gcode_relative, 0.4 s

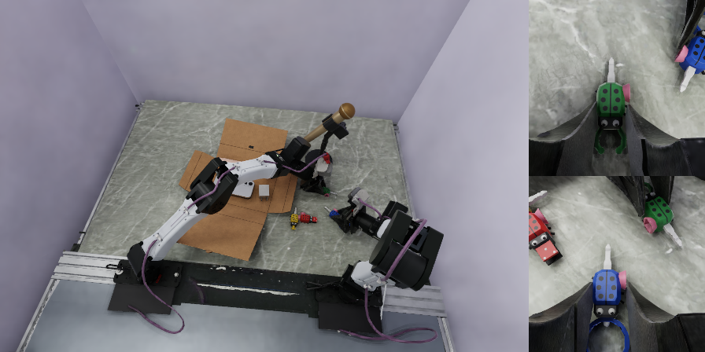R 251 -284 25, 60 70 -38, 76 -65 0, 30. L 350 -239 23, -20 -89 -41, -98 21 2, 26. Camera -173 -46 924, 53 2 -85, 8 -100 2

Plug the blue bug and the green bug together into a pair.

T1 G91 G1 X-5.6 Y9.2 Z35.9 A-0.2 B0.0 C-2.7 S0.0
T2 G91 G1 X-12.0 Y19.8 Z27.5 A0.2 B0.0 C5.1 S0.0
